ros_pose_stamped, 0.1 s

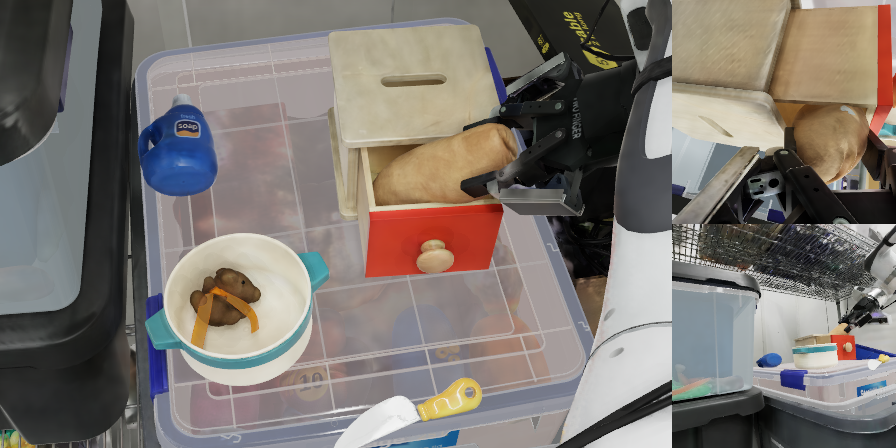R 720 -161 375, 27 73 -63, -96 18 -21, 46. Camera 147 4 1030, 62 -5 -79, -8 -100 0
pose: {position: {x: 0.7203, y: -0.1612, z: 0.3748}, orientation: {x: -0.609, y: 0.665, z: 0.198, w: 0.385}}
gripper: {position: 0.0460}

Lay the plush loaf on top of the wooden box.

pose: {position: {x: 0.7153, y: -0.1625, z: 0.4058}, orientation: {x: -0.589, y: 0.651, z: 0.231, w: 0.420}}
gripper: {position: 0.0057}
